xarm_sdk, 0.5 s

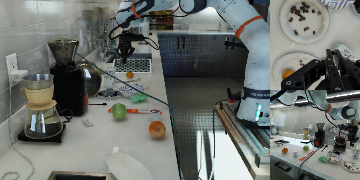R 619 -471 167, 8 -9 -99, 86 52 2, 11. Camera 437 1143 490, 7 -95 -30, -100 -7 0
arm.set_servo_cartesian([619.5, -471.4, 167.4, 178.6, 6.6, 121.0])
arm.set_gripper_position(109)

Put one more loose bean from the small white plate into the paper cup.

arm.set_servo_cartesian([705.4, -500.9, 160.4, 180.1, 23.7, 144.7])
arm.set_gripper_position(1)
